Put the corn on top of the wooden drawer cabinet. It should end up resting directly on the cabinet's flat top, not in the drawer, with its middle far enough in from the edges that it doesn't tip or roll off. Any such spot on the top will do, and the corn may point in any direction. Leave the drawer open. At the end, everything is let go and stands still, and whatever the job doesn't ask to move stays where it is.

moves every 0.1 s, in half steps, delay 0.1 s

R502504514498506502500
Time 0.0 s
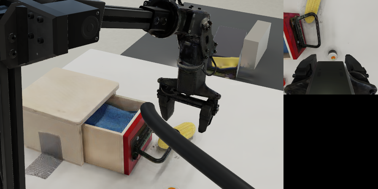C533 R518598383499600504412498547056

R502508529496512501500
R507520557494518503500
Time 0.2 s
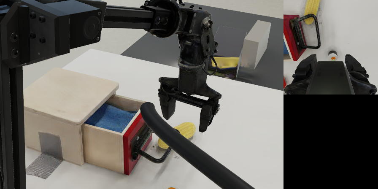C533 R519598385499600504415497553056

R505530585491518505500
R506546604491520505500
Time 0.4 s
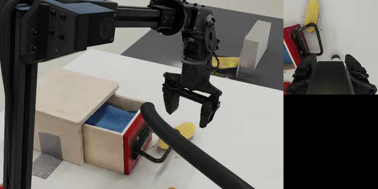C533 R520600393498600502420497560056

R508556608491522505500
R504568591491520505500
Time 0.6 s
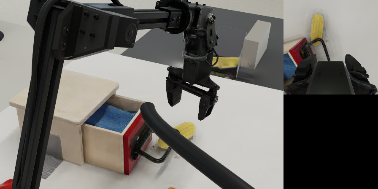C533 R522605404496600500426497568056

R500574575491518505500
R496560544492510503500
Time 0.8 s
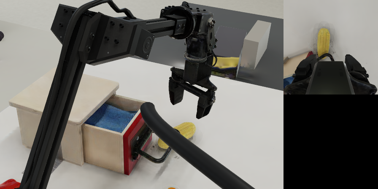C533 R523612412495600498432498573056

R493546519496504501500
R495520507
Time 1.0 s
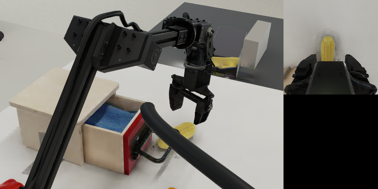C533 R522617413493600495434499575056

R495506505
R495504505
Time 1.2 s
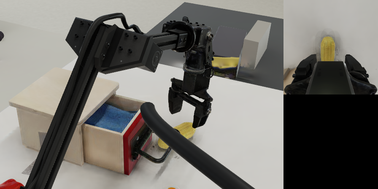C533 R522617413493600495434499575056

R495504505
R495502505
R495502505
R497502506
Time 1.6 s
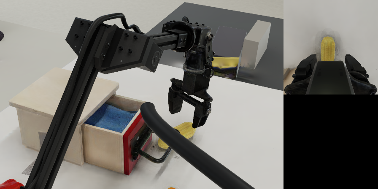C533 R522617413493600495434499575056

R498502502
hold
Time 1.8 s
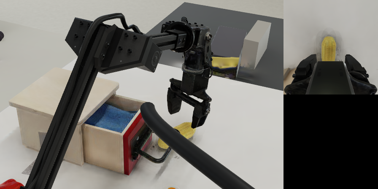C533 R521618413493600494434499575056

hold
hold
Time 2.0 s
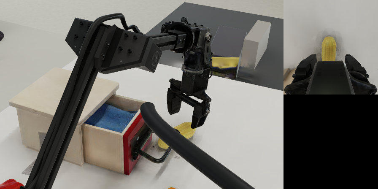C533 R521618414493600495434499575056

R497508504
R496518501
R494534499498502502500
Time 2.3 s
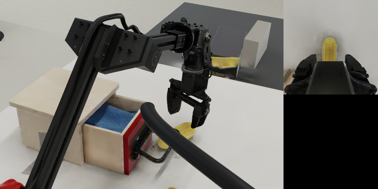C533 R521619415494600496434499575056

R492548497498504502500
R493546495
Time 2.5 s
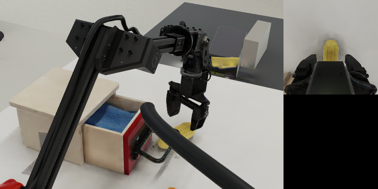C533 R521623415494600496435499576056

R493534493
R497524494
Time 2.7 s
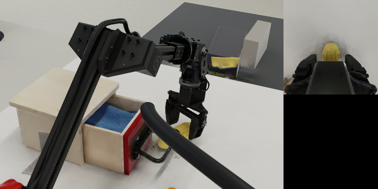C533 R521626415494600496435499576056

R497520494
R497512496
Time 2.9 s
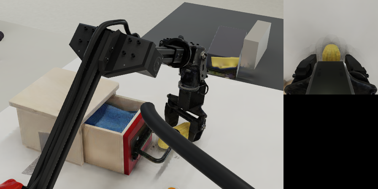C533 R521628414494600496435499576056

R497506496
R499504496
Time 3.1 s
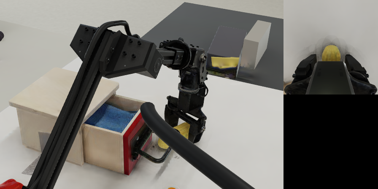C533 R520628414494600496435499576056

R498502498
R499504496
R501502496
R498502500
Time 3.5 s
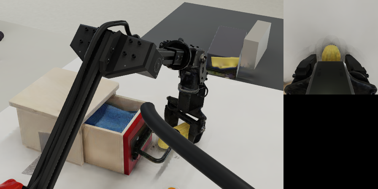C533 R520629414494600495435499576056

hold
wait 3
R500500498500500500460
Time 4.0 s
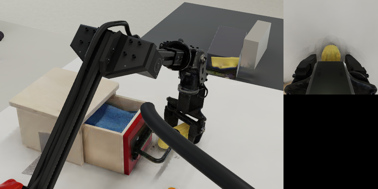C533 R520629414494600495435499576056

R500498500500500500460
R500500500500500500460
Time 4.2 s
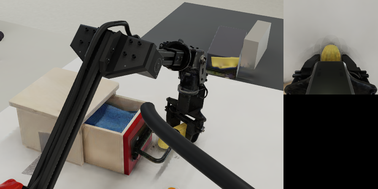C533 R520629414493600495435500576033

R500498502500500500468
R500498500500500500469
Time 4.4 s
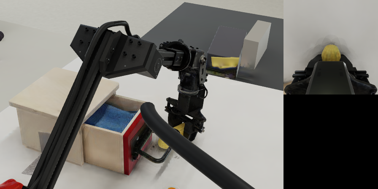C533 R520629414493600495435500576032

R500498500500500500469
R509498507
R516496514
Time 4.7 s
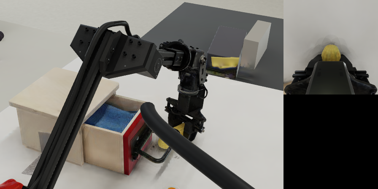C533 R521629415494600496435499576032

R529492522
R537486527
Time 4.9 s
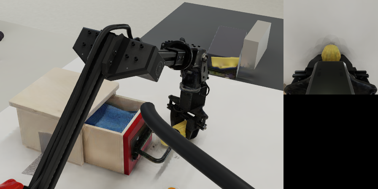C533 R522628417494600496435499576032

R531468522
R525454509
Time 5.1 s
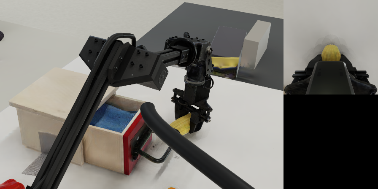C533 R525626421494600495435499576032

R512444500
R501440494
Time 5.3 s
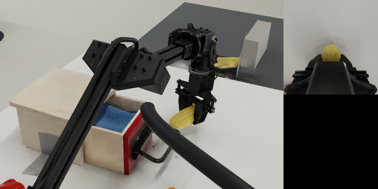C533 R526621421493600495435499576032

R488442486
R480440483
